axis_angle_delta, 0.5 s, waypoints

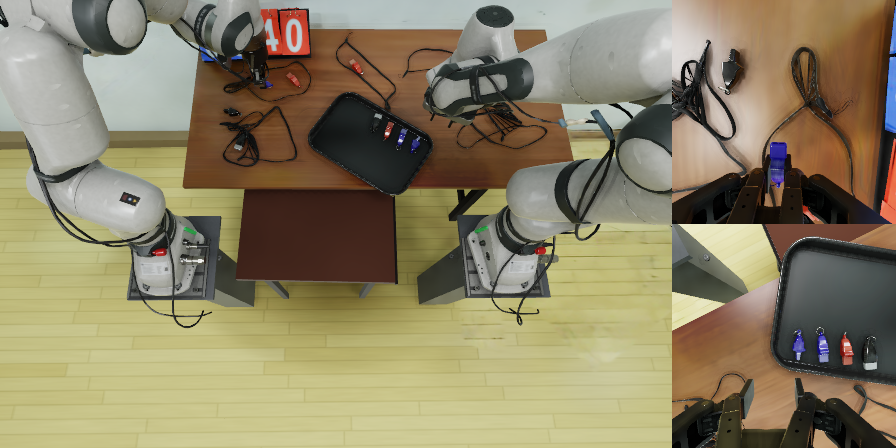R 313 -294 150, 1 1 -100, 42 91 1, 49. L 502 228 60, -1 0 -100, 100 6 -1, 17. Camera -275 14 1048, 30 -1 -95, -1 -100 1

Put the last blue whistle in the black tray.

right position: 0.0 0.0 0.0; rotation: -0.31 0.80 0.52 0.1; gripper: 4.8
left position: -2.3 -8.8 0.2; rotation: 0.00 -0.01 -1.00 31.8; gripper: 0.0
